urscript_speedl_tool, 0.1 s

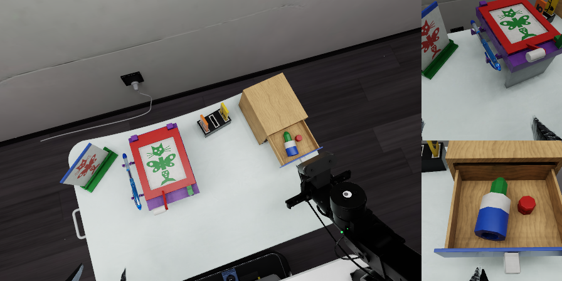R 240 700 87, -33 64 69, 91 1 42, 0. L -212 590 -134, 9 57 82, 99 0 -11, 86. Camera 807, 1 97 23, 100 -1 0

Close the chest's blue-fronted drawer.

speedl(in_tool([0.025, 0.004, 0.104, 0.00, -0.04, 0.00]), a=5) # right
rq_move(255) # right
speedl(in_tool([0.000, 0.000, 0.000, 0.00, 0.00, 0.00]), a=5) # left
rq_move(1) # left
